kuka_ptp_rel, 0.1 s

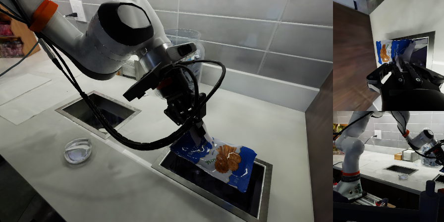R joints -7 29 -30 -107 -44 144 7, 521 -478 110, -10 -67 -74, 7 73 -68, 19. Camera 233 -577 399, 66 44 -61, 57 -82 2

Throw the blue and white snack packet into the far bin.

PTP_REL {A1 -4.50, A2 1.07, A3 4.04, A4 2.65, A5 6.20, A6 -2.07, A7 -6.37}
GRIP(19.8)
